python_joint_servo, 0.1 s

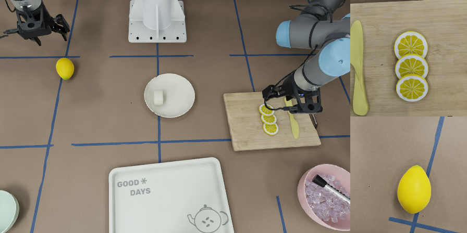R joints 26 -102 134 -83 110 56, 240 -385 139, -7 -3 -100, 24 -97 1, 87. L joints -54 -108 -99 -87 -132 -41, 486 416 109, -17 0 -98, -1 -100 0, 79. Camera 854 -1 801, -41 7 -91, 6 100 5
right.servo_j([0.460, -1.778, 2.337, -1.448, 1.917, 0.982])
right.gripper.move(0.087)
left.servo_j([-0.944, -1.877, -1.727, -1.516, -2.305, -0.715])
left.gripper.move(0.079)

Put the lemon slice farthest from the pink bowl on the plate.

left.servo_j([-0.892, -1.836, -1.708, -1.689, -2.211, -0.848])
